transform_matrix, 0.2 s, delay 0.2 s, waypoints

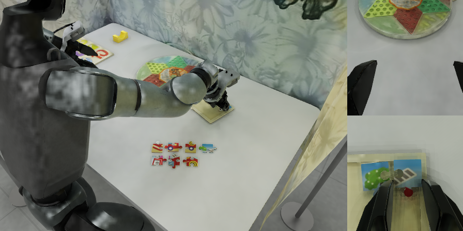R 420 -172 18, 52 -13 -84, -24 -97 0, 28. L 234 187 127, 65 -48 -58, -59 -81 1, 81. Camera -156 -451 579, 55 46 -70, 64 -77 0
right matrix: 0.815 -0.245 0.525 0.420 -0.207 -0.970 -0.130 -0.172 0.540 -0.003 -0.841 0.018; gripper: 0.028
left matrix: 0.478 -0.588 0.652 0.234 -0.336 -0.809 -0.483 0.187 0.811 0.012 -0.584 0.127; gripper: 0.081

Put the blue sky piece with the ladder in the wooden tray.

right matrix: 0.818 -0.215 0.534 0.423 -0.177 -0.977 -0.122 -0.165 0.548 0.005 -0.836 0.023; gripper: 0.023
left matrix: 0.476 -0.597 0.646 0.234 -0.342 -0.802 -0.489 0.187 0.810 0.011 -0.586 0.127; gripper: 0.082
